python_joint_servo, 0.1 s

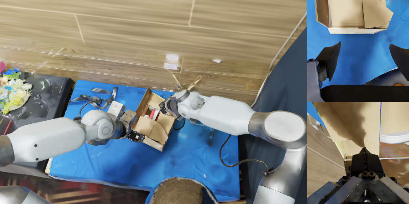R joints -133 -73 81 85 -72 24 -6, 604 56 111, 39 40 -83, -81 57 -11, 0. L joints 91 41 -54 -125 -143 28 -16, 408 137 201, 27 -35 -90, -42 -88 21, 70. Camera 42 53 1181, 47 3 -88, 10 -99 2
right.servo_j([-2.319, -1.275, 1.407, 1.491, -1.261, 0.425, -0.100])
right.gripper.move(0.000)
left.servo_j([1.594, 0.711, -0.935, -2.183, -2.490, 0.489, -0.280])
left.gripper.move(0.070)

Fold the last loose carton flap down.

right.servo_j([-2.259, -1.239, 1.419, 1.540, -1.245, 0.454, -0.100])
left.servo_j([1.593, 0.709, -0.937, -2.184, -2.492, 0.491, -0.281])
